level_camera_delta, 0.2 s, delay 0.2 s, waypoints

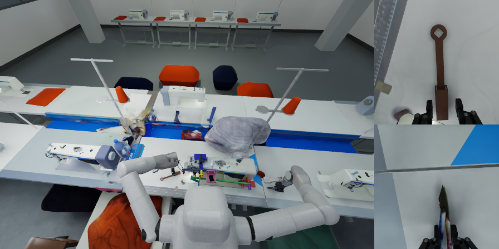R 696 1181 320, 0 100 -3, 14 2 99, 15. L -126 1142 438, -5 100 -2, -33 1 94, 34. Camera 1210, 0 77 64, 100 1 0

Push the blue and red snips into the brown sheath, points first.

R498492507503501500494 L500500500500500500501
